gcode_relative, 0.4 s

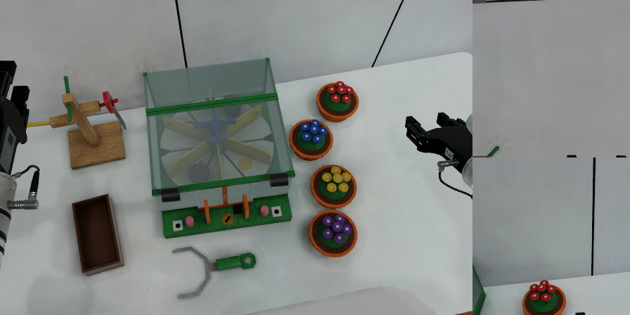R 388 -326 167, 82 -2 -57, -4 -100 -3, 45. L 482 250 300, 99 -14 -8, 7 -7 99, 41. Camera 103 35 782, 42 -8 -90, -19 -98 0

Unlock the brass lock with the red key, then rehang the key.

T1 G91 G1 X-1.6 Y1.8 Z-9.3 A-0.8 B4.0 C1.0 S43.9
T2 G91 G1 X6.2 Y-13.2 Z-10.7 A-12.2 B10.9 C1.9 S30.3
